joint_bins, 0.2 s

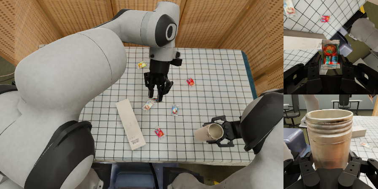R joints 6 22 -52 -141 41 78 138, 251 -316 148, -14 94 -30, 99 15 0, 63. L joints -24 21 -7 -96 -17 77 -29, 374 -65 268, -68 5 -73, -54 -71 46, 37. Camera 149 -17 863, 36 1 -93, 5 -100 1

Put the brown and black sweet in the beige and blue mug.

128 128 128 128 128 128 128 69 124 131 126 135 121 123 109 0
